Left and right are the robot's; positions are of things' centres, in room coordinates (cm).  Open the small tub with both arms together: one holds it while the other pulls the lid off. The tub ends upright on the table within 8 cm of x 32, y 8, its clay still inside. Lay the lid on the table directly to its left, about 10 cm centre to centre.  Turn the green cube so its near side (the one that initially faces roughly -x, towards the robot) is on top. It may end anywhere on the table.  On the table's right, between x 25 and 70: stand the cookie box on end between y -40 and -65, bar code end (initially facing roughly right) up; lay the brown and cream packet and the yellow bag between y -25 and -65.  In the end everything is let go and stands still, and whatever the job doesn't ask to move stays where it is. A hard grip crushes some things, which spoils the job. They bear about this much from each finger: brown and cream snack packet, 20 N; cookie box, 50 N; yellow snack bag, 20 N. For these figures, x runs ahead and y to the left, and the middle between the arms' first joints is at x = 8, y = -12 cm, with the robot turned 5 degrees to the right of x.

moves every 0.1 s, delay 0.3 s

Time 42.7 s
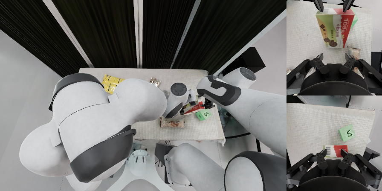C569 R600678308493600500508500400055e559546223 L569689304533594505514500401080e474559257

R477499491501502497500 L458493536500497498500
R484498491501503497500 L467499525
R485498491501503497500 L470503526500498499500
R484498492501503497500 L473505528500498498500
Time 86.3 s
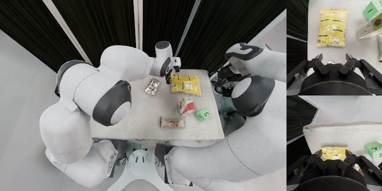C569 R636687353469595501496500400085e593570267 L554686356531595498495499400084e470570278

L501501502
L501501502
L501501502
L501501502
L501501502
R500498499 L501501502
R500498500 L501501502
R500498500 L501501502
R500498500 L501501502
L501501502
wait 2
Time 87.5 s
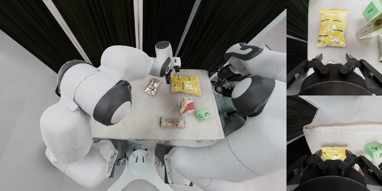C569 R636686353469595501496500400085e593570267 L555686356531595498495499400084e470570279

done
